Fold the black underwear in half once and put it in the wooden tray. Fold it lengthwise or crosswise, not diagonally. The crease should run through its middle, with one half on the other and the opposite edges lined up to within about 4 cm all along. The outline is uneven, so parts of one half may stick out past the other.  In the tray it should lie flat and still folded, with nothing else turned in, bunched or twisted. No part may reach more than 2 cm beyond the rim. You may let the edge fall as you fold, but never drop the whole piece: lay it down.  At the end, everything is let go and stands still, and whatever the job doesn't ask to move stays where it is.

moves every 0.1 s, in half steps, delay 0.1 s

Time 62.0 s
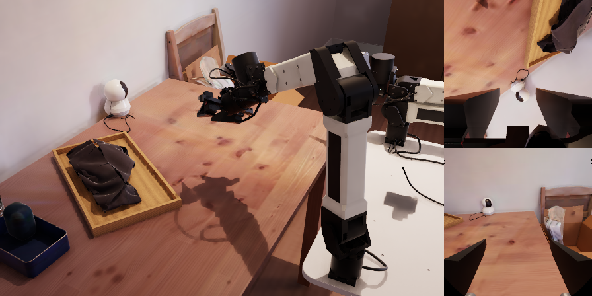C531 R574639589412506546453496412088 L489641521433560544426453452047

hold
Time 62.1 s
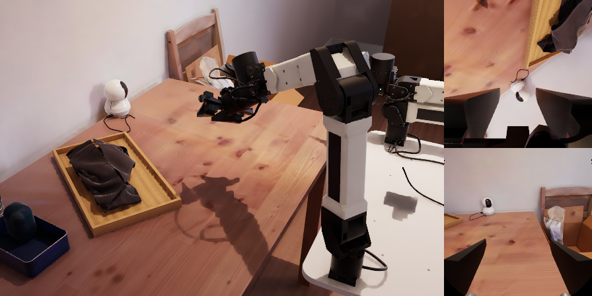C531 R574639589412506546453496412088 L489641521433560544426453452047

done
